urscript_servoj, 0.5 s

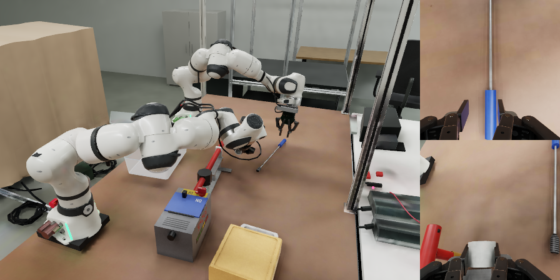R joints 4 69 60 -83 -20 140 -39, 437 119 124, -30 62 -72, 94 6 -34, 38. L joints -50 54 61 -101 -70 106 141, 619 472 79, -6 -31 -95, -98 22 -1, 44. Camera 767 -1175 890, -31 83 -47, 94 35 0
servoj([0.0712, 1.2082, 1.0511, -1.4454, -0.3482, 2.4506, -0.6886]) # right
rq_move(147) # right
servoj([-0.8676, 0.9492, 1.0599, -1.7604, -1.2179, 1.8568, 2.4635]) # left
rq_move(128) # left

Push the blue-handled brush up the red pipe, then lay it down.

rq_move(254) # right
servoj([-0.8487, 0.9972, 1.0244, -1.7766, -1.2652, 1.8894, 2.5105]) # left
rq_move(130) # left
